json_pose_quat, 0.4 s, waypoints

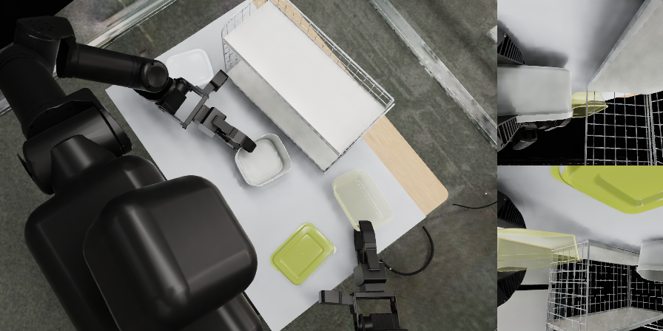R 400 -163 50, 54 81 -21, 12 17 98, 44. L 286 164 50, 35 -91 -23, 8 -22 97, 51. Camera 130 -51 1098, 12 17 -98, 81 -58 0
{"right": {"position": [0.400, -0.163, 0.050], "rotation": [0.182, 0.226, 0.744, 0.602], "gripper": 0.044}, "left": {"position": [0.286, 0.164, 0.050], "rotation": [0.608, 0.773, 0.141, 0.113], "gripper": 0.051}}

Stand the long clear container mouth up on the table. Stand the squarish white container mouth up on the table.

{"right": {"position": [0.405, -0.157, 0.048], "rotation": [0.165, 0.240, 0.783, 0.550], "gripper": 0.059}, "left": {"position": [0.287, 0.155, 0.049], "rotation": [0.554, 0.812, 0.152, 0.104], "gripper": 0.066}}
